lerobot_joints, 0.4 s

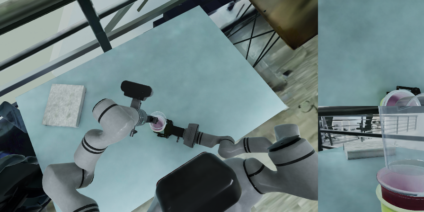R joints -7 98 -157 -85 -124 26 145, 281 -55 29, 72 60 -34, 64 -77 1, 56. L joints -73 -105 101 88 116 105 -205, 310 -29 187, 6 -29 -96, -76 -64 14, 4. Camera 167 14 855, 24 -14 -96, -52 -86 0
{"right_j1.pos": -6.9, "right_j2.pos": 97.8, "right_j3.pos": -157.3, "right_j4.pos": -85.2, "right_j5.pos": -124.3, "right_j6.pos": 26.1, "right_j7.pos": 144.6, "right_grip.pos": 88, "left_j1.pos": -73.5, "left_j2.pos": -105.0, "left_j3.pos": 101.4, "left_j4.pos": 88.0, "left_j5.pos": 115.8, "left_j6.pos": 104.8, "left_j7.pos": -205.0, "left_grip.pos": 6}

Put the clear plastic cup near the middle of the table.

{"right_j1.pos": -6.9, "right_j2.pos": 97.8, "right_j3.pos": -157.3, "right_j4.pos": -85.2, "right_j5.pos": -124.3, "right_j6.pos": 26.1, "right_j7.pos": 144.6, "right_grip.pos": 82, "left_j1.pos": -76.5, "left_j2.pos": -103.9, "left_j3.pos": 99.8, "left_j4.pos": 86.0, "left_j5.pos": 115.4, "left_j6.pos": 105.9, "left_j7.pos": -207.9, "left_grip.pos": 3}
